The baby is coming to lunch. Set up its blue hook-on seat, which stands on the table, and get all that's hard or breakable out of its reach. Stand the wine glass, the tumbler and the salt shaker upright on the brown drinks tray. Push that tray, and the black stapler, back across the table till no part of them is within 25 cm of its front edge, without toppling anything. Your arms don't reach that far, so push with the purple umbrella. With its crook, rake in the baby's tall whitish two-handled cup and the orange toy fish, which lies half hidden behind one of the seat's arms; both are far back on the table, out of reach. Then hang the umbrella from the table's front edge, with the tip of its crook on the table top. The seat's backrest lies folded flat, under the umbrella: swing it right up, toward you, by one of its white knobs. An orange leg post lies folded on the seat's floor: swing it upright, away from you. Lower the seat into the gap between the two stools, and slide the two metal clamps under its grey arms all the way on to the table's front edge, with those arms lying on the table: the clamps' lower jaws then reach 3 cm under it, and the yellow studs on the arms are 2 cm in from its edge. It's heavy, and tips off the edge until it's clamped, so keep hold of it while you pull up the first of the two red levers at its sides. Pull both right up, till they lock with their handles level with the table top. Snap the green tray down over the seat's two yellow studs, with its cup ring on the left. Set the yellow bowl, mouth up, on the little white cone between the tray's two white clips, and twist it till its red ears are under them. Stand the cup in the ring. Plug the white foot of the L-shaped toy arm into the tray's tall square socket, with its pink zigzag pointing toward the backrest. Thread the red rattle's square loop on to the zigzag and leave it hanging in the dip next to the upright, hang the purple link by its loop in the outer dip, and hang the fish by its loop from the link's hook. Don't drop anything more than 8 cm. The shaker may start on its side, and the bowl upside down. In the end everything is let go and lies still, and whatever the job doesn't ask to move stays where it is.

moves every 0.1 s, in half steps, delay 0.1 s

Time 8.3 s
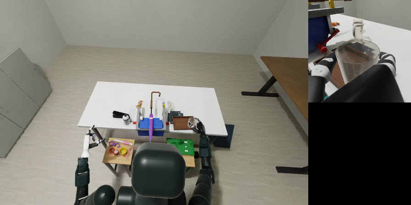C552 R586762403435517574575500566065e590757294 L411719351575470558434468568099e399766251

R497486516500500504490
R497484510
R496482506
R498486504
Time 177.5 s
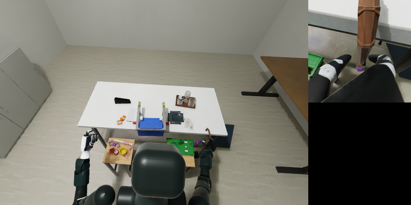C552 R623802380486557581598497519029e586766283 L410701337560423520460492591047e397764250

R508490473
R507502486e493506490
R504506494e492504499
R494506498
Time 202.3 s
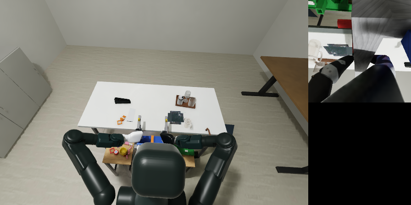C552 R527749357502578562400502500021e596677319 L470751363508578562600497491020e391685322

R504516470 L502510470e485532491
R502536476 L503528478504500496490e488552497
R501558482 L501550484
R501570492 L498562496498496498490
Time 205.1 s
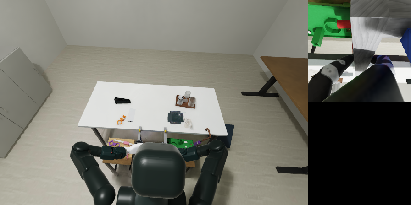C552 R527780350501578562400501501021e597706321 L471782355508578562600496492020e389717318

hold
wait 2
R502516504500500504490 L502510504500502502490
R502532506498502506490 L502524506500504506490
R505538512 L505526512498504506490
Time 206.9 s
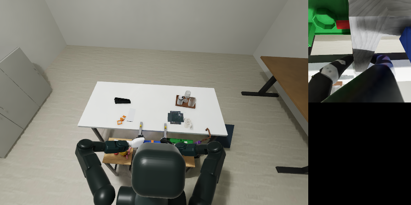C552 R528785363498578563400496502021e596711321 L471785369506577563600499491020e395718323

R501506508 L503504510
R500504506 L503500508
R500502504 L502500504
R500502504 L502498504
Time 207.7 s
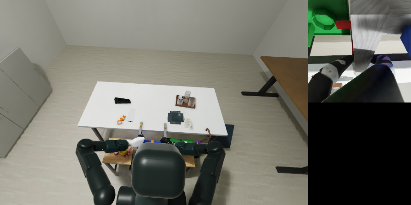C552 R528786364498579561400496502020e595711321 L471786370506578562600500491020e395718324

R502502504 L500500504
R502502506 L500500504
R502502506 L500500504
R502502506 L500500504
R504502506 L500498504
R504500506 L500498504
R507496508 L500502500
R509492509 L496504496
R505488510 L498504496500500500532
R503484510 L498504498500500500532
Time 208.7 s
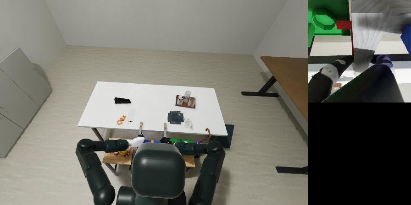C552 R528786364498579561400496501020e595711321 L471786370506578562600500490021e395717324

R503484510 L498476498500500500520
R503486510 L489462489496500504505
R503488510 L482458493494492496500
R503488510 L472468500491486491500
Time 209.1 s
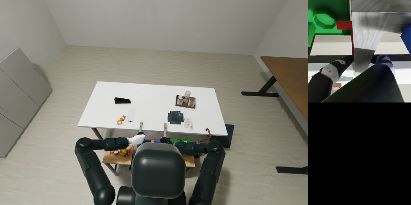C552 R528786364498580560400497501020e595710321 L473777373508576565600497492040e394714324

R503488510 L460498503487478485500
R503488510 L454520503487474481500
R503490510 L454534499485472479500
R503490510 L452546495483472481500
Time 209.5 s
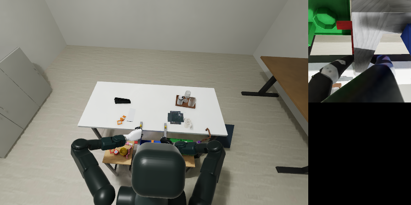C552 R528785364498580560400497501020e595710321 L468770378509576564598482507040e390713320

R501492508 L453550491483474481500e475558456
R501492508 L455548491483472479500e477566449
R501492508 L461554485482470477500
R500494506 L467558480480472477500
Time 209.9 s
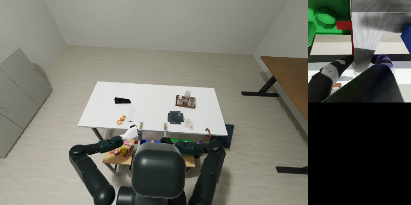C552 R528785364498580560400497501020e595709321 L461772381510577562591467526040e387721314

R501494508 L472558478480474477500
R501494508 L476556475483474479500e497574448
R500494506 L480560471483474479500e502584442
R500494506 L482564467482472475500
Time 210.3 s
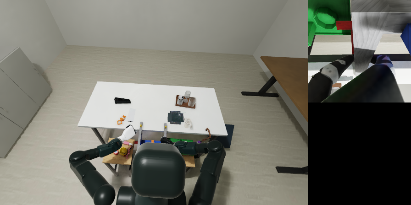C552 R528785364498580560400497501021e595709321 L456776382512579560576454545040e386731308

R501494508 L488568463482474477500
R498496506 L496566462482474477500
R498496506 L502564462482474475500e526582440
R500494506 L505566460482476475500e534590434
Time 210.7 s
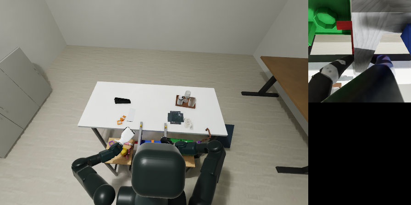C552 R528785364498580560400497501021e595709321 L454782381514579559557444561040e388743300

R500494506 L509574455482474475500
R498496506 L513580453480474475500
R498496506 L519578455482476473500
R498496506 L519576457484476475500
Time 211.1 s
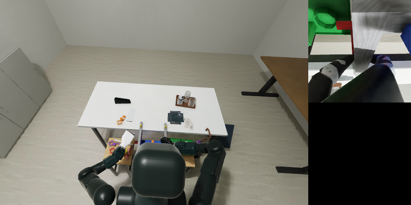C552 R528785364498580560400497501021e595709321 L455790377517580557534440573041e397758290

R500496506 L517578461485480479500
R498496506 L518572463487484481500
R498496506 L514562469489488487500e557542446
R498496506 L514552471489492489500
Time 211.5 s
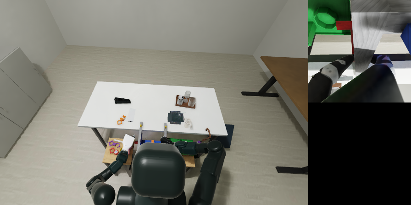C552 R528785364498580560400497501021e595709321 L456799375520580557514440579041e408769280

R498496506 L514542473491498493500
R498496506 L514536475492500495500e536522464
R500496506 L513534477492500495500e542522461
R498496506 L514536475491498493500
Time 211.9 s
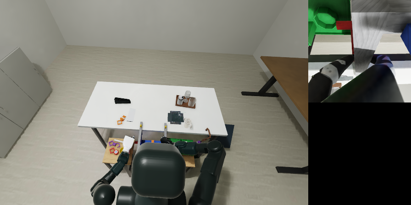C552 R528785364498580560400497501021e595709321 L456803374520580556507441581041e415774275

R498496506 L512536475494498494500
R498496506 L513534477494500496500
R498496506 L515532479494500496500e540516469
R498496506 L513524481e536514472
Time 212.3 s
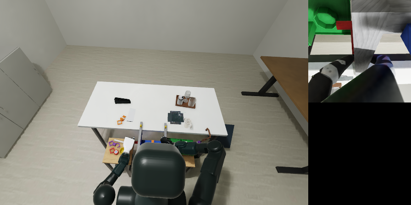C552 R528785364498580560400497501021e595709321 L456806374521580556503442581041e420776272

R498496506 L517520477494502496500
R498496506 L515516479496506498500
R498496506 L513514481496506500500
R498496506 L513514481496506500500
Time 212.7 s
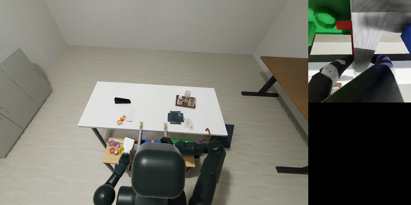C552 R528785364498580560400497501021e595709321 L457807373521580556501442582041e425778270

R498496506 L509512485
R498496506 L505506492
R498496506 L506504496
R498496506 L504502498
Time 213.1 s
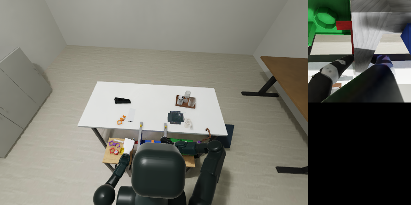C552 R528785364498580560400497501021e595709321 L457809372522581555502443582041e424778269

R498496506
R498496506
R498496506
R500496506
R498496506 L509508507
R498496506 L519516517
R498496506 L523524521500498498500e551510511
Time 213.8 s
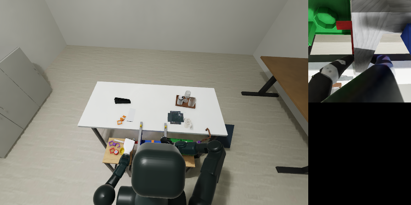C552 R528785364498580560400497501021e595709321 L458811371522581554503444583041e425778269

R498496506 L530522524e563510510
R498496506 L525524520
R498496506 L519522519500498496500
R498496506 L511510515500498498467
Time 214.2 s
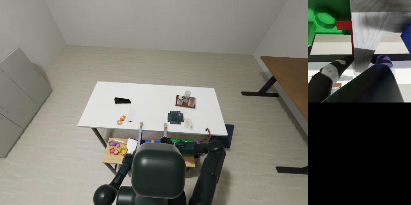C552 R528785364498580560400497501021e595709321 L463816374523581554502444583041e434779271

R498496506 L503500510500498500467e520502503
R498496506 L500494506502500500489e516502499
R498496506 L500496504
R498496506 L500496504
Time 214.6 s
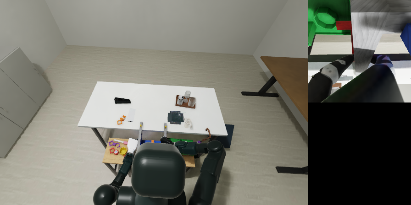C552 R528785364498580560400497501021e595709321 L464817375524581553502445583015e436779272

R500496506 L500494504
R498496506 L496476498
R498496506 L489456493500498502500
R498496506 L494434500
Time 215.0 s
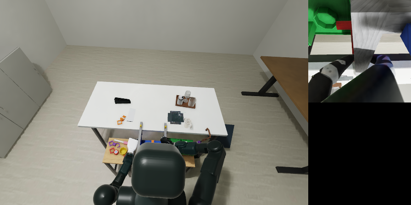C552 R528785364498580560400497501021e595709321 L464816375523582552502446584015e436779272

R500498506 L501420508506502502500
R502498506 L505412518508502499500e507500508
R500500506 L506402528514502499500e511500515
R500500506 L504392538518502499500
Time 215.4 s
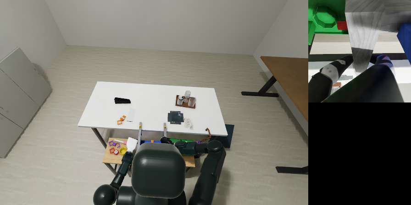C552 R528784364498580561400496501021e596709321 L463811372522587545503453588015e435779271

R500500506 L505380548522502497500
R498500506 L506376558524500496500
R498500506 L508372566528500494500
R498500506 L506378566532500494500
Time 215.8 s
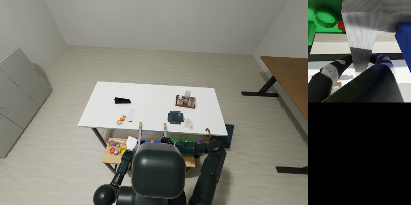C552 R528784364498580561400496501021e596709321 L463808371521590539504459591014e435779272

R498500506 L506382564536500494500
R498500506 L504384564536500496500
R498500506 L504384564536500496500
R496500506 L506382564536500494500
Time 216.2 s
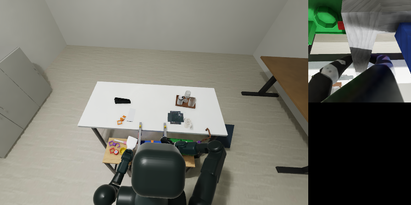C552 R528784364498580561400497501021e596709321 L463807370521590537504461592014e435779273

R496500506 L508382566538500494500
R498500506 L508384566538500494500
R498500506 L506384564538500494500
R496500506 L506384564538498494500
R498500506 L506384566538498494500
R498500506 L506384566538500494500
R498500506 L504384566538500496500
R496500506 L504384566538498496500
R496500506 L506384566538498494500
R498500506 L504384566538498494500
R498500506 L500500500500500500500
R498500506
R498500506 L500494504
R498500506 L500494504
R496500506 L500492506
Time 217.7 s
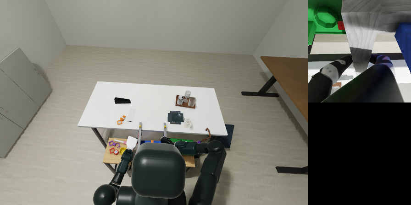C552 R528784364498580561400497501021e596709321 L463808370521590537504461592014e435779273

R496500506 L500492506
R498500506 L500492506
R498500506 L500492504
R498500506 L500492504
R498500506 L500492504
R498500506 L500502506510498499500
R498500506 L502510506516498499500
R498500506 L503518508520496499500
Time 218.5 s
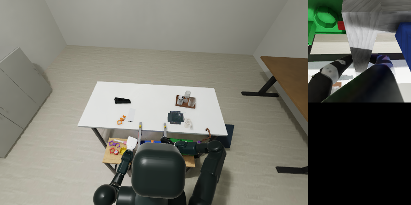C552 R528784364498580561400497501021e596709321 L463809371521589541504457590014e436779271

R498500506 L501520510524496498500
R498500506 L501520510518498499500
R500500506 L499520508512498499500
R500500506 L498512506e518502499
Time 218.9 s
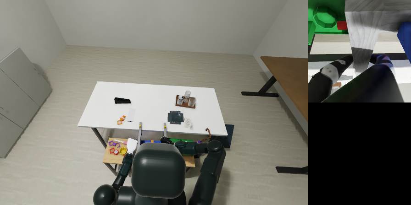C552 R528784364498580561400496501021e596709321 L463812373521582554502445583014e438780268

R500500506 L500506502e516502499
R502500506 L500482502
R502500506 L500458504
R502500506 L501438510
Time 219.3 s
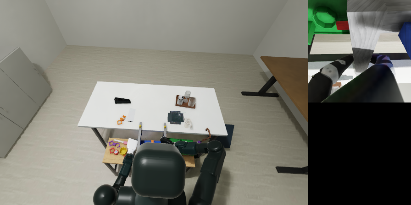C552 R528784364498579561400496501021e595709321 L463812373520582554502445583014e440780268

R502500506 L503426516506502498500
R502500506 L503418522508502497500
R502500506 L504414526510502499500
R502500506 L499436522
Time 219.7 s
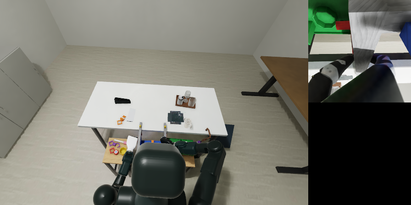C552 R528784364498579561400496501021e595709321 L464801375520581554501444583012e439780270

R502500506 L499444522
R502500506 L499454522
R502500506 L499454522
R502500506 L501462518
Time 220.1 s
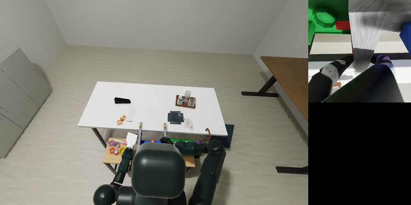C552 R528784364498579561400496501021e595709321 L463794378520582553502445584012e438779274

R502500506 L501472512
R502500506 L501476508
R500500506 L501476508
R500500506 L501476508
R502500506 L501476508
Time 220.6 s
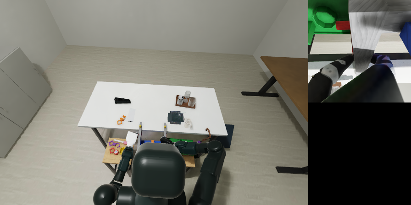C552 R528784364498579561400496501021e595709321 L463793379520583553502446584012e438779276

R502500506 L500478506
R502500506 L500478506
R502500506 L502480506
R502500506 L502482506
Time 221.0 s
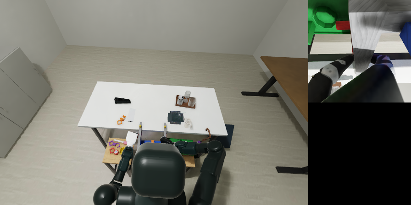C552 R528784364497579561400496501021e595709321 L463792379520583552502446584012e438779276

R502500506 L502482506
R502500506 L502482506
R502500506 L502484504
R502500506 L500484504
R502500506 L500486504
R502500506 L502488504
R502500506 L500488504
R502500506 L500488504
R502502506 L502488504
R502502506 L500490504
R502502506 L500492504
R502502506 L500492504
R500502506 L500492504
R502502506 L500492504
R502502506 L500492502
R502502506 L500492502
R502502506 L500494502
R502502506 L500494502
R502502506 L500494502
R500502506 L500494502
R502502506 L500494502
R502502506 L500494502
R502502506 L500494502
R502502506 L500494502
R500502506 L500496506
R502502506 L501496510
R502502506 L501496514
R502502506 L501496516
R502502506 L501496520
R502502506 L501496522
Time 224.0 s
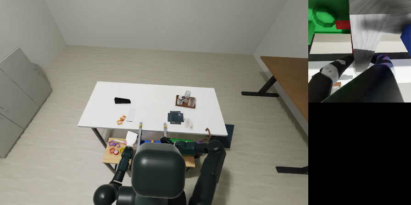C552 R528784364497579561400496501021e596709321 L463792379521582553503445584012e438779276

R504504506 L501498518
R504504506 L501498514
R506504504 L501500512
R506504504 L501500512
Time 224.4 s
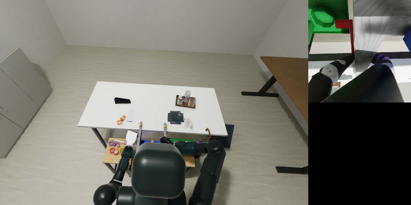C552 R527784364497579561400495501021e595709321 L463792380520582553503445584012e438779277

R506504506 L503500512
R506504506 L503500510
R506504504 L501500510
R506504504 L503500510
R506504506 L503500510
R506504506 L501500510
R506504504 L501500510
R506504506 L503500510
R506504506 L503500510
R506504504 L500496506502500500500
R506504504 L502490502504500500500
R506504506 L502492502504500500538
R506504504 L502492502504500500538
R506504504 L504504500500502500517
R506504504 L506520496494502502500
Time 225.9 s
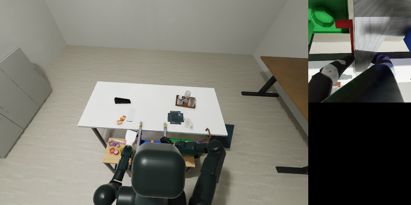C552 R527784364497579561400495501021e595709321 L462788381521579558502441580042e437779277

R506504506 L506522496492502503500
R506504504 L506522496492502501500
R506504504 L506522496494502500500
R506504506 L500504474492502503500
R506504504 L497488452492502503500
R506504504 L497482452495514508496
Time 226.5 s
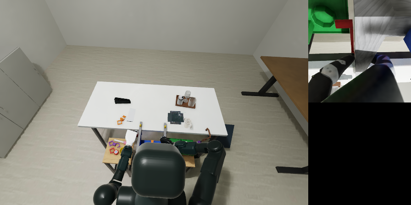C552 R527784364497579561400495501021e595709321 L463786380521579558503440580043e437779278

R506504506 L500500500500500500500
R506504506 L500500500500500500500
R506502506 L497594480468500504500
R506502504 L490608471464500508500
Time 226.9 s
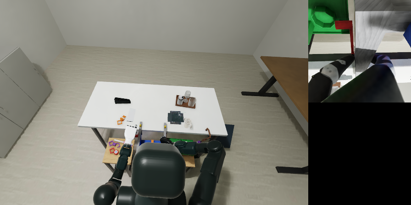C552 R527784364497579561400496501021e595709322 L464766383526565571502426567043e436778280

R506502504 L486616475464498508500
R506502506 L486616475464498508500
R506502506 L486616475464498508500
R506502506 L486616475464498508500
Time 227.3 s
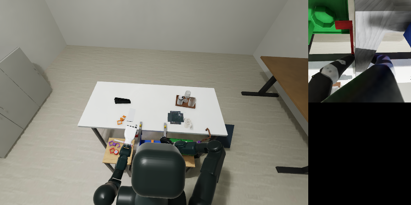C552 R527784364497579561400496501021e595709322 L464766383525566570503427568043e436778280

R506502504 L489590481472498506500
R506502506 L495552488484500503500
R506502506 L498526494492500503500
R506502504 L498514496
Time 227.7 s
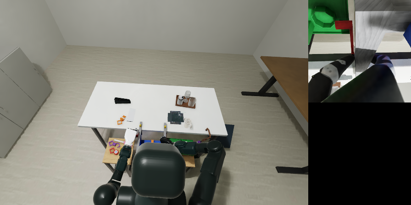C552 R527784364497579561400496501021e595709322 L463777380523575562504436576043e435778277

R506502504 L500510498
R506502506 L500506500
R506502506
R506502506
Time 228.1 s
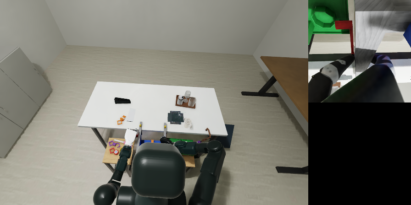C552 R527784364497579561400496501021e595709322 L463779380523576561504437577043e435778277

R506502506
R506502504 L502502494500508506500
R506502504 L503504490501518514500
R506502506 L501504488501524522500
R506502506 L501500488502528526500
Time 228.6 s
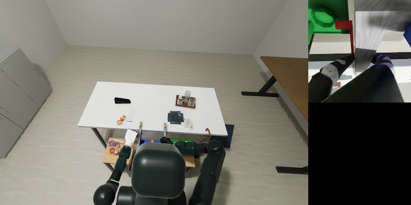C552 R527784364497579561400496501021e595709322 L464781378522578558515438577043e431778277

R506502506 L505500486504530526500
R506502506 L503502488504530526500e417470523
R506502506 L503504488502530526500e410460532
R506502506 L499504490502532528500
